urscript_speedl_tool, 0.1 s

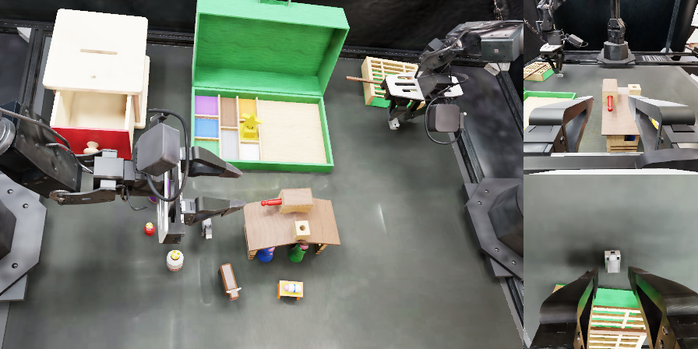R 419 671 545, 1 100 1, -99 1 -16, 29. L 70 542 279, 98 12 12, 13 0 -99, 40. Camera 700, 17 86 48, 98 -19 0

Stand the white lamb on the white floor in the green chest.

speedl(in_tool([-0.004, 0.001, 0.026, 0.00, 0.00, 0.00]), a=5) # right
rq_move(115) # right
speedl(in_tool([0.000, 0.000, 0.000, 0.00, 0.00, 0.00]), a=5) # left
rq_move(64) # left
